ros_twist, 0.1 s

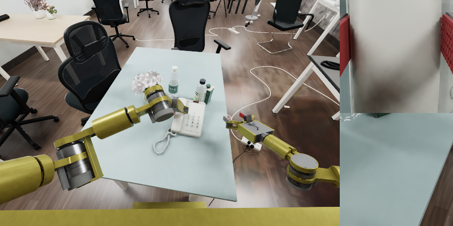R 535 -320 104, 87 25 -42, 27 -96 -1, 83. L 593 -58 75, 48 -31 -82, -29 -94 18, 50. Base. Head 0 50. Camera 63 2 685, 65 -1 -76, -1 -100 0

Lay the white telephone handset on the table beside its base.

right_twist: {linear: {x: 0.000, y: 0.000, z: 0.000}, angular: {x: 0.00, y: 0.00, z: 0.00}}
right_gripper: {position: 0.083}
left_twist: {linear: {x: -0.003, y: 0.005, z: 0.048}, angular: {x: 0.00, y: 0.00, z: 0.00}}
left_gripper: {position: 0.010}
cmd_vel: {linear: {x: 0.000, y: 0.000}, angular: {z: 0.00}}
head: {pan: 0.00, tilt: 0.00}
